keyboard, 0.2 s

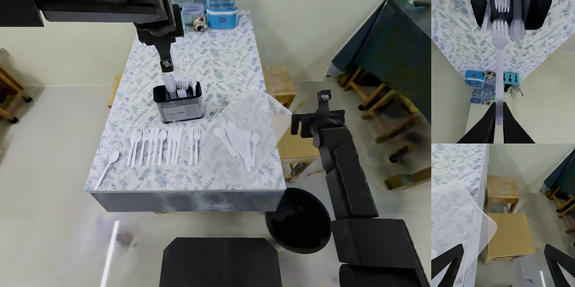R 311 498 395, 11 52 85, 98 -17 -2, 99. L -131 300 504, -5 76 65, -99 6 -16, 8. Base. Camera 652, 0 86 50, 100 0 0

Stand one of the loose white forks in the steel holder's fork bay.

L> d4 f1 w19 i1 e2 j3 x8
